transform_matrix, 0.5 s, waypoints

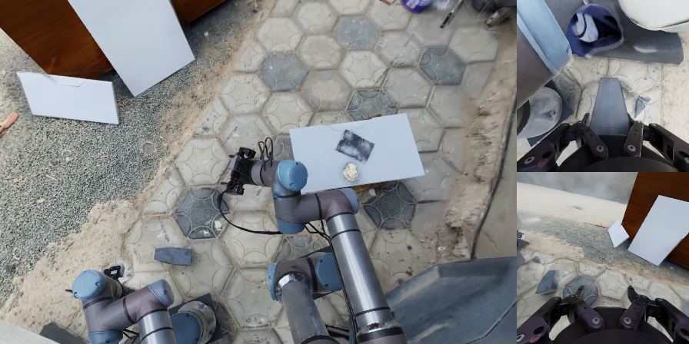R 414 -42 381, 50 48 -72, 79 -60 14, 88. L 146 421 179, -19 6 -98, 62 78 -8, 73. Camera 64 -19 1343, 30 -11 -95, -35 -94 0
right matrix: 0.367 0.787 0.496 0.414 0.635 -0.601 0.484 -0.042 0.679 0.137 -0.721 0.381; gripper: 0.088
left matrix: -0.756 0.625 -0.194 0.146 0.627 0.777 0.055 0.421 0.186 -0.080 -0.979 0.179; gripper: 0.073

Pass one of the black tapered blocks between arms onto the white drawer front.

right matrix: 0.366 0.788 0.496 0.413 0.636 -0.600 0.485 -0.042 0.679 0.138 -0.721 0.380; gripper: 0.087
left matrix: -0.991 -0.072 -0.116 0.294 -0.062 0.994 -0.087 0.259 0.122 -0.079 -0.989 0.269; gripper: 0.033
